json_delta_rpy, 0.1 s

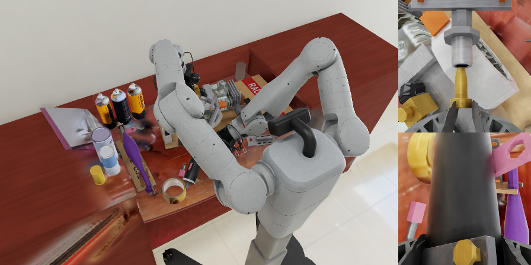R 311 167 147, 21 79 -58, 19 55 81, 48. L 520 79 265, 5 -40 -91, -60 72 -35, 16. Camera -363 525 1178, 57 -31 -76, -48 -88 0

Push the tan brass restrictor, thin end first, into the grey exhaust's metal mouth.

{"right": {"grip": 0.06}, "left": {"position": {"x": -0.5, "y": -0.9, "z": -0.5}, "grip": 0.00}}
